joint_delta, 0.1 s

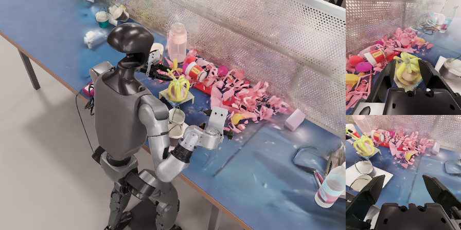R joints 10 -38 -67 -49 16 73 83, 177 -270 200, 73 35 -59, 42 -91 -3, 82. L joints -18 19 14 -37 -2 53 -59, 291 90 149, 63 -72 -29, -75 -66 1, 48. Camera -462 -707 1116, 46 48 -74, 72 -69 0

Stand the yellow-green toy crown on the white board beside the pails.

L500499500500500500500495
